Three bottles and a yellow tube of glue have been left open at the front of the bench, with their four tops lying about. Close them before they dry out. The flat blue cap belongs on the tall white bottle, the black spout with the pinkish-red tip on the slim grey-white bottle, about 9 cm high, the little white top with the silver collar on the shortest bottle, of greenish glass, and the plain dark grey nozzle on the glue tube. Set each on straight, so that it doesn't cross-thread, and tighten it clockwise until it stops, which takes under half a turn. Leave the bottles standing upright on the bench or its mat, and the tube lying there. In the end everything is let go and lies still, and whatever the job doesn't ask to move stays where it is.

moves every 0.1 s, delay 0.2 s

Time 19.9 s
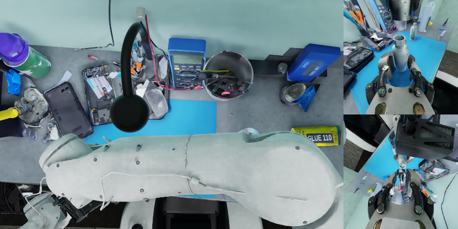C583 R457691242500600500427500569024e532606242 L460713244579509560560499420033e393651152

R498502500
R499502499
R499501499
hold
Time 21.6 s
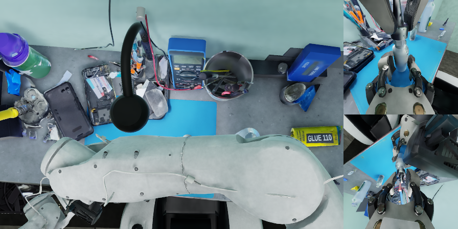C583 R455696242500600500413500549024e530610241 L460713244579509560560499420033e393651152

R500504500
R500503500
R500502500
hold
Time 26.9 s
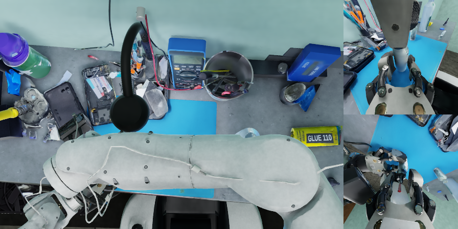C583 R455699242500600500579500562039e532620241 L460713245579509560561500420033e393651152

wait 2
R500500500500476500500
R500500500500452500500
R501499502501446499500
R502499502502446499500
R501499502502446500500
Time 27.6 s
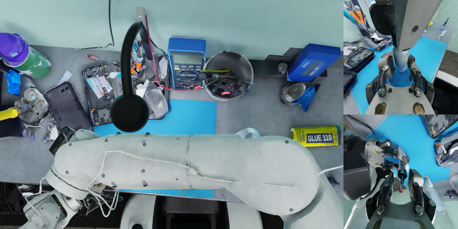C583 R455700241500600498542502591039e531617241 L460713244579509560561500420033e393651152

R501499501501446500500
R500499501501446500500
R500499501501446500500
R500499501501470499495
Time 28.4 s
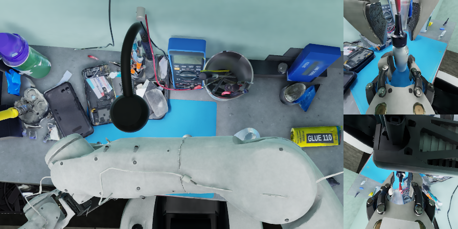C583 R456699242501600501431500572035e529612241 L460713244579509560561500420033e393651152

hold
R501499501500500500495
R500499501500500500495
R500500501500500500490
R500500500500500500490
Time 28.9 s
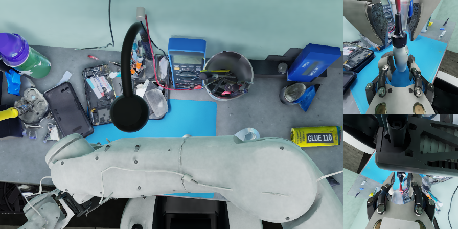C583 R455700242501600500431500572033e529613241 L460713244579509560561500420033e393651152

R500500500500500500490
R500500500500500500490
R500500500500500500495
R500500500500500500495
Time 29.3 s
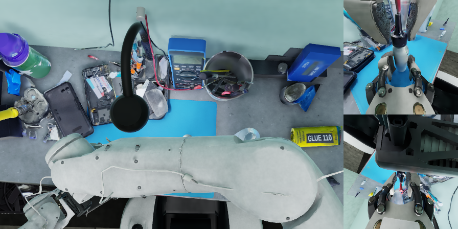C583 R456699242501600500431501572024e530613241 L460713245579509560561500420033e393651152

R500500500500500500495
R500500500500500500505
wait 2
R500500500500512500500
R500501500500524500500
R499502500500527501500
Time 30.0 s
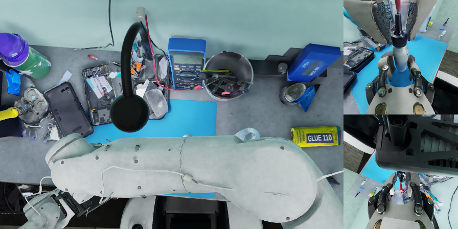C583 R456699242501600500434500575025e530613241 L460713245579509560561500420033e393651152

R499502500500527501500
R500502500500528500500
R500501500499528500500
R500501500499527500500
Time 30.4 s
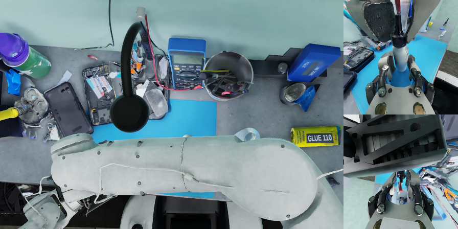C583 R455700242501600501468499595025e530614241 L460713245579509560561500421033e393651152

R500501500500527501500
R500501500500528501500
R500502500499527500500
R500502500499527500500
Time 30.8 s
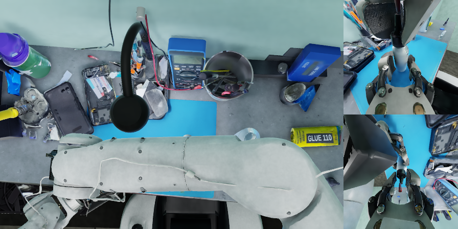C583 R455700242500600500504499600025e530616241 L460713245579509560561500421033e393651152

R500502500500528500500
R500502500500527500500
R500502500500527500500e502501501
R501502500499527501500e503501501
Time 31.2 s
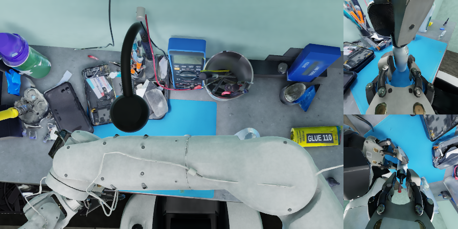C583 R455700242501600500549499587025e531618241 L460713245579509560561500421033e393651152

R501501500500527500500
R501501499500515500500
R500502500500503500500
R500502500
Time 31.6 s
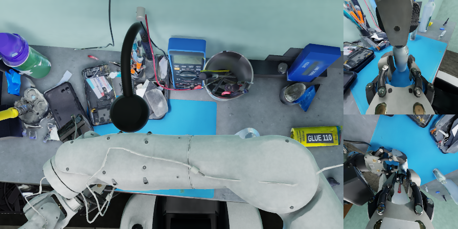C583 R455700242500600500578500563025e532619241 L460713244579509560561500420033e393651152

R500502500
R500500500
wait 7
R500500500500500500517 L500500500500501500530
R500500500500500500517 L500500500500501500530
R500500500500500500512 L500499501501500500525
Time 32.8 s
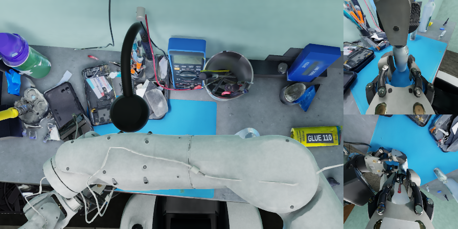C583 R455700242500600500579500562025e532619241 L460713244579509560561500420033e393651152

L500497503501500500506
L500497503
L500497502
hold
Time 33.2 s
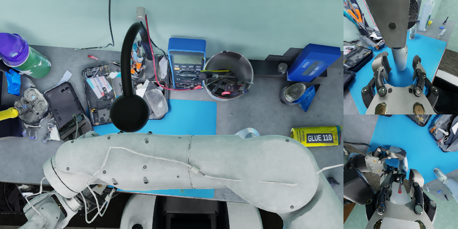C583 R455700242500600500579500562041e532619241 L460714244580510560560500420062e393651153

hold
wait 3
R500489499500496500500 L492500494497501504500
R501477499500492500500 L483499489494502509500
R507470495500488500500 L480498488492503512500
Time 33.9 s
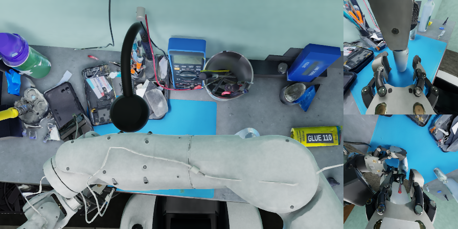C583 R455700242500600500579500562041e532619241 L460713244580509560560500420062e393651153

R514468493500485500500 L481496489492504513500
R513476494500489500500e512472505 L487496492495503509500
R518481493501489500500e516472506 L487495498495503509500
R527483492502486500500 L484495502493503512500
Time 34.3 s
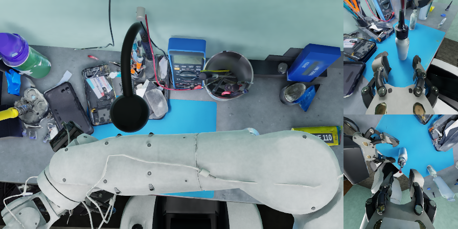C583 R458688239500600499566501575041e535610243 L452713240579530554557500418062e384639151

R524486493500489500500 L487493504495503510500
R526492493500489500500 L489494506495503509508
R532496492500486500500e527480503 L487494511493503511508
R529497494500488500500e523479501 L490493512495503510505
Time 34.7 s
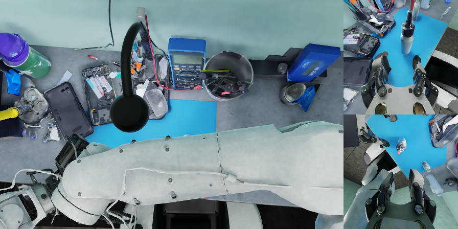C583 R467682236500600500552500585041e543602246 L446711241575546548554500416063e378630154

R531500497501489499500 L491494512496504510509
R534503495501487500500 L489495514494504512509
R530503496500489500500 L490494515496503510505
R530505497500489499500 L491494516497502510509
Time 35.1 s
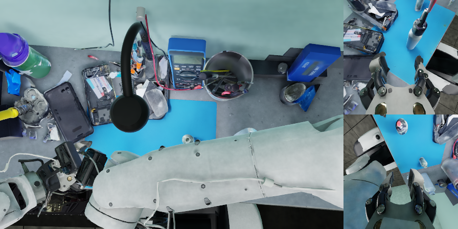C583 R477682233500600500537500593041e552596247 L442710244570559540551499414073e375625159

R533507497500487500500e526489498 L489497517495502512508
R530507496500489500500e523489497 L492496516496502510505
R531507498501489499506 L491497516496502510509
R534509497500487499506 L489499517495501512508
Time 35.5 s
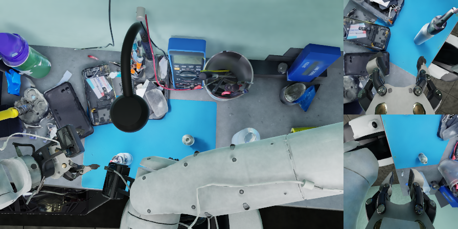C583 R491684232500600499517501598041e563593247 L436709250559575532548500412085e372622168

R531508497500489500500 L491498518496500510505
R530508498500490500500 L492499518496500510507
R533510497500488500500 L489501518495500512507
R531509497500489499500 L492500518497501509500
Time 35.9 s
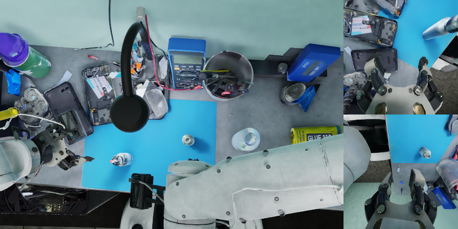C583 R503688231500600500500500600047e573591246 L431709256546586524547499412094e373626174

R532510497500490499505 L493501518497501509500
R533511498500489500505e531505491 L491503517495500511500
R533511497499490500500e532507490 L493502517496500510500
R533512495499491500500 L492503517496500509500
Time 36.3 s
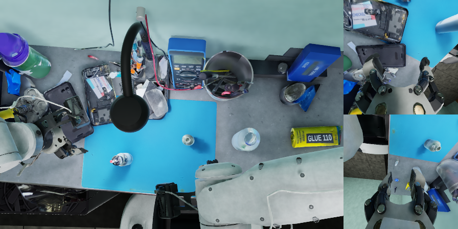C583 R516692231500600501482499598050e583590243 L426710261531594516546500411099e376633181

R534513495499492500500 L492504516495500509500
R536512496499492499500 L492504516496500510500
R523507498500496499500 L496502511498500506500e504497519
R523508497500498500500e522507487 L495504511497500506500e503494520
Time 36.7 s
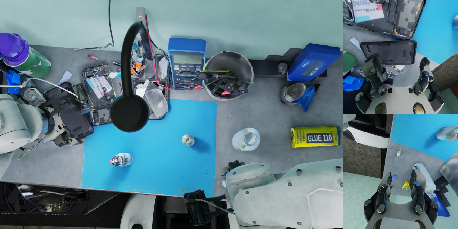C583 R529697230500600500468500595051e595592239 L421712267517598509547500411099e380639190

R529511498500497500500e530510481 L488506513496500510500
R535514495499498500500 L490506516496500510500
R522509495 L495504511497500506500
R523509495 L499501505e498488512
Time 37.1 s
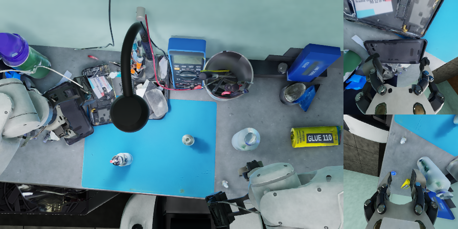C583 R540701231500600501462499593051e605594233 L418714271505600503546500411099e382639198

R529511498 Le493482508
R531512497 L497499501
R523509497 L500500501
R518507497
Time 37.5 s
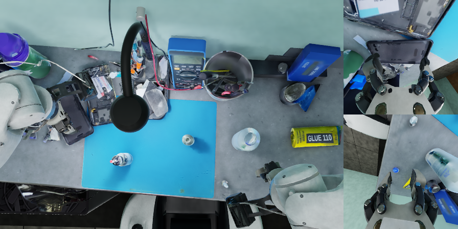C583 R550704230500600501461499592051e614596226 L417715273502600501546500411099e383637203

R516506498 Le495487505
R514506499e512508483 Le494485505
R512505500e511508485 L497499501
R510504499
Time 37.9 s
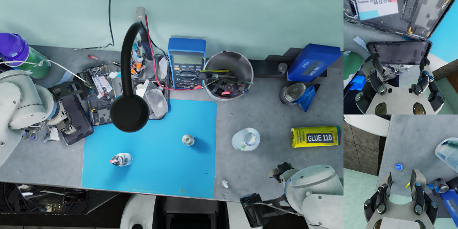C583 R558708230500600500462500592051e620598218 L417715273502600501546500411099e383635204

R508503498
R506503499
R506503500 Le496487504
R506502500 Le496487504
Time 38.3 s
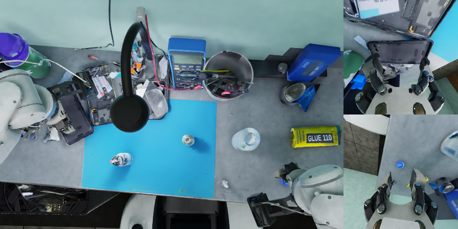C583 R562709229500600500462500593051e624600214 L417715273502600501546500411099e382634205

R506502500 L497499501
R505502500
R503501500
hold
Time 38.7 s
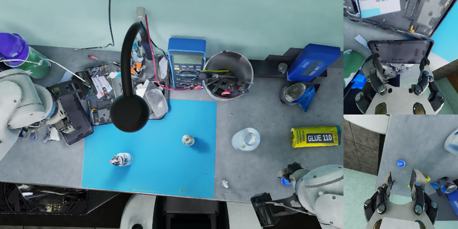C583 R564710229500600500462500593051e625600212 L417715273502600501547500411099e381631206

hold
hold
hold
hold
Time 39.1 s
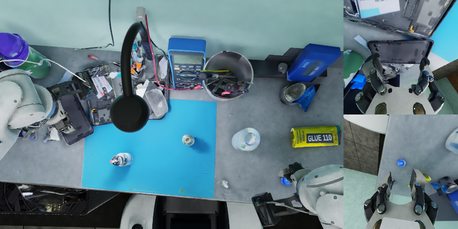C583 R565710229500600500462500593051e625601211 L417715273502600501546500411099e381631206

hold
L501503499
L501505499
L501506498
L502505498
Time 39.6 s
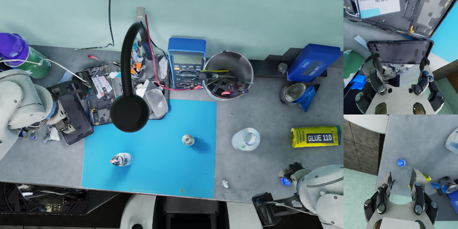C583 R565710229500600500462500593051e625601211 L417715273502600501547500412099e381631206

L501506499
L501506500e500496503
L500506499e500495504
L499505500
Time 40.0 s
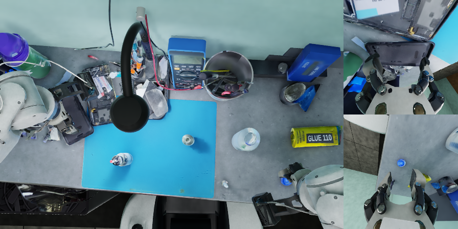C583 R565710229500600500462500593051e625601211 L417718273502600501547500412099e381631206

L499505500
L500505500
L501506500
L501506499
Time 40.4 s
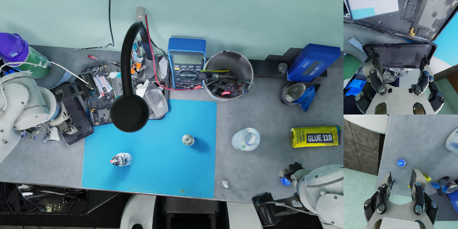C583 R565710229500600500462500593051e625601211 L417719273502600501547500412099e382631207

L501505499
L500505499
L500505500
L500500500
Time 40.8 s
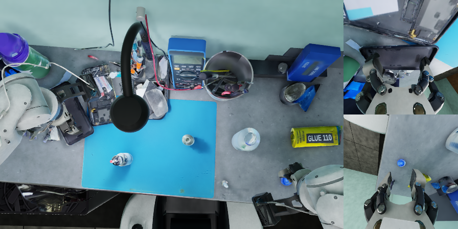C583 R565710229500600500462500593051e625601211 L417721273502600501547500412099e382631207

L500500500
L500499500
hold
hold
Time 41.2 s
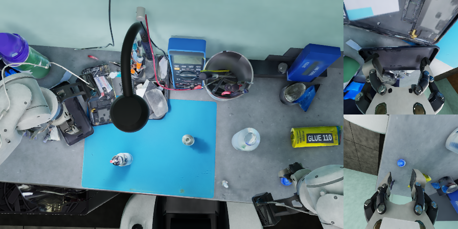C583 R565710229500600500462500593051e625601211 L417721273502600501547500412101e382632207

hold
hold
L501500499
L501500498500502500500
L503501497500506500500
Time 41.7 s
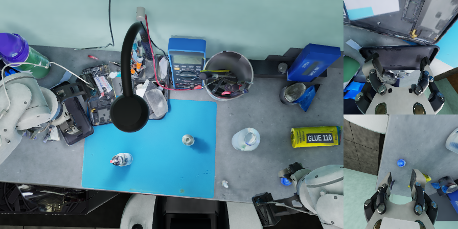C583 R565710229500600500462500593051e625601211 L417721273502600501547500412101e382631207

L504501496500509500500
L505501495500510500500
L504501495500510500500
L503501497500507500500
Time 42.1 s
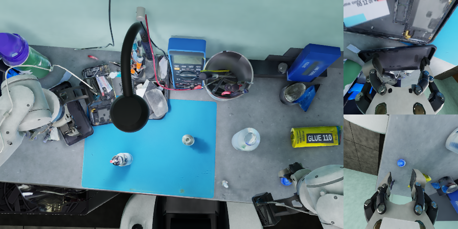C583 R565710229500600500462500593051e625601211 L418721272502600501538500408101e382631207

L503501497500506500500
L504501496500507500500
L504501495500507500500
L503501496500505499500
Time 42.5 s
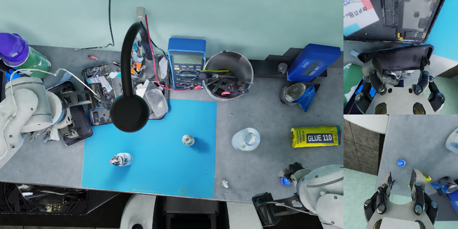C583 R565710229500600500462500593051e625601211 L419721271502600501529501404101e382631207

L502502497
L500502498e500496503
L500501498e500496503
hold
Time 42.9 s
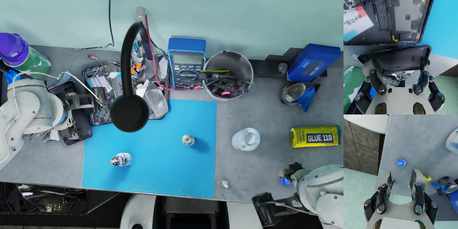C583 R565710229500600500462500593051e625601211 L421721270503600501522501402101e381631207

L500500500
hold
hold
hold
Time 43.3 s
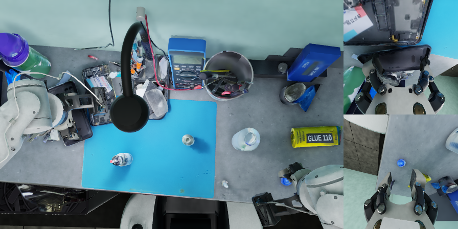C583 R565710229500600500462500593051e625601211 L420721270503600501522501402101e381630207

hold
hold
hold
hold
L501500498500503500500
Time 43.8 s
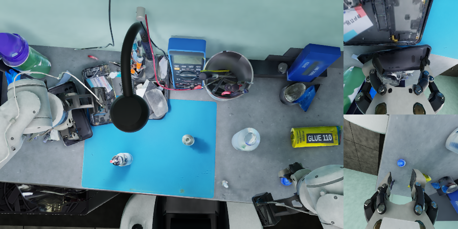C583 R565710229500600500462500593051e625601211 L421721270503600501522500402101e381630207

L503499496500506500500
L504499495500507500500
L503499496501506500500
L501500498501504500500
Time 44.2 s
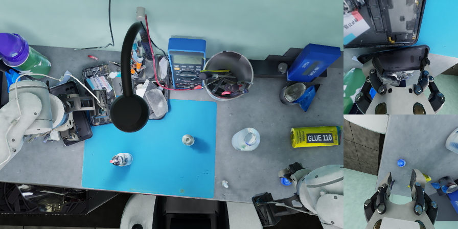C583 R565710229500600500462500593051e625601211 L421721269503600501517500401101e381630207

L501500498
L499493500
L497486501e496488502
L494480510502502501475e496485503
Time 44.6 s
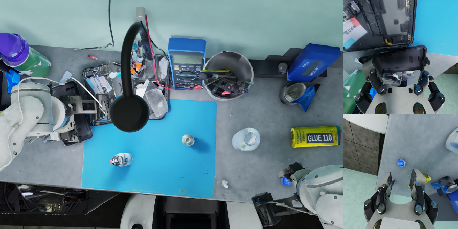C583 R565710229500600500462500593051e625601211 L422721269503600502512501401101e381629207

L492479518505503502475
L490485527507504502460
L489492534509505502473
L490495531507504501485
